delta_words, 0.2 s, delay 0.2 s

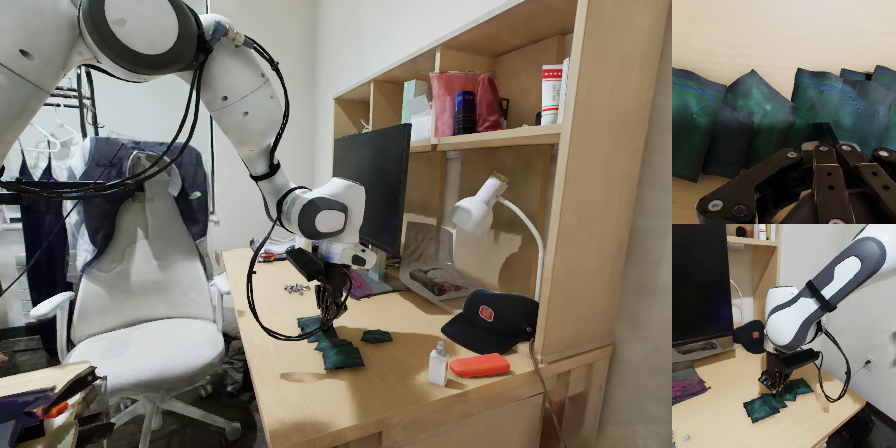R -18 364 723, -13 99 3, -45 -9 89, 0. Camera 390, 0 16 99, 100 -2 0

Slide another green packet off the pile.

R left 5 down 12 near 4 tipaway 0 close 1
